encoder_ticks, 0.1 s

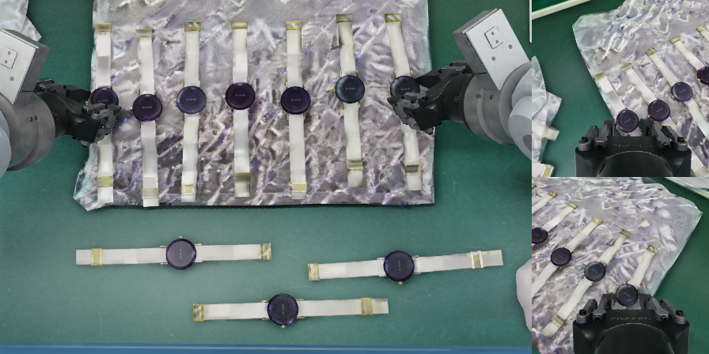R joints 8 51 -79 76 86 -32 2, 607 -165 27, 38 29 -88, 59 -80 -1, 40. L joints -4 -42 75 -83 -96 32 -16, 591 192 28, 42 -21 -88, -45 -89 0, 41. Camera 309 -8 855, 23 1 -97, 1 -100 -1
2140,2629,1153,2910,3030,1681,2067,40,2002,1570,2897,1104,953,2413,1871,41

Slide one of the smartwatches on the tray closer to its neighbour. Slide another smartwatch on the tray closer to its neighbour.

2157,2631,1132,2914,3053,1685,2084,22,1985,1565,2917,1105,951,2412,1877,22
